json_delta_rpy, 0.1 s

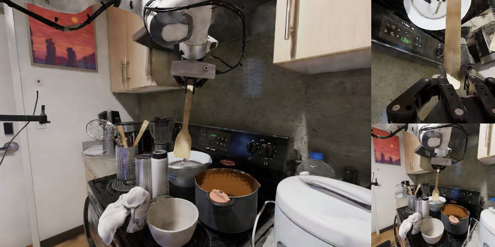R 616 44 463, 45 59 -67, -73 67 10, 26. Camera 159 -478 409, 64 76 -12, 77 -64 0

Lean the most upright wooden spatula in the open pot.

{"arm": {"position": {"x": 6.2, "y": -2.6, "z": -13.4}, "rotation": {"roll": -2.8, "pitch": 0.8, "yaw": 3.3}, "grip": 0.00}}
